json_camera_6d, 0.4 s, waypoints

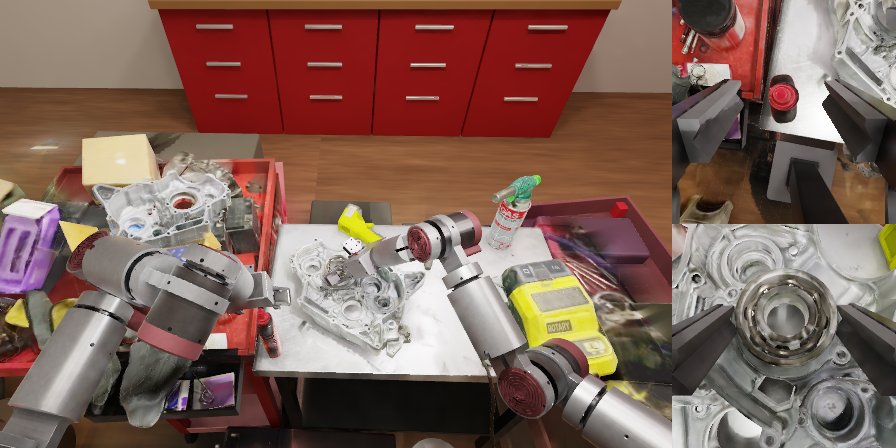R 8 105 941, -37 21 90, 74 -52 43, 68. L -149 160 759, -4 33 94, 99 -12 8, 58. Camera 857, -1 -66 -75
{"right": {"position": [0.008, 0.105, 0.941], "rotation": [-0.558, -0.829, -0.035, 0.741, -0.516, 0.430], "gripper": 0.068}, "left": {"position": [-0.149, 0.160, 0.759], "rotation": [-0.145, -0.934, 0.326, 0.989, -0.124, 0.083], "gripper": 0.058}}

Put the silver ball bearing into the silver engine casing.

{"right": {"position": [0.008, 0.105, 0.945], "rotation": [-0.551, -0.834, -0.024, 0.749, -0.508, 0.425], "gripper": 0.055}, "left": {"position": [-0.149, 0.160, 0.759], "rotation": [-0.145, -0.934, 0.326, 0.989, -0.124, 0.083], "gripper": 0.060}}
